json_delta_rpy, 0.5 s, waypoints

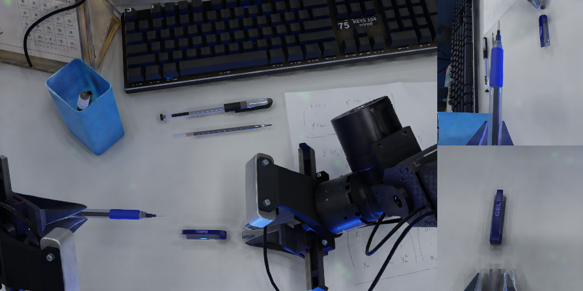R 303 -1 10, -1 80 -60, 100 0 -2, 17. L 288 189 98, 57 -68 -47, -62 2 -78, 9. Camera -5 0 715, 52 5 -85, 1 -100 -6

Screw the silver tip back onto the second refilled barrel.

{"right": {"position": {"x": 1.5, "y": 1.8, "z": 0.0}, "rotation": {"roll": 0.2, "pitch": -0.7, "yaw": 0.1}, "grip": 0.00}, "left": {"position": {"x": 0.0, "y": 0.0, "z": -0.2}, "grip": 0.00}}
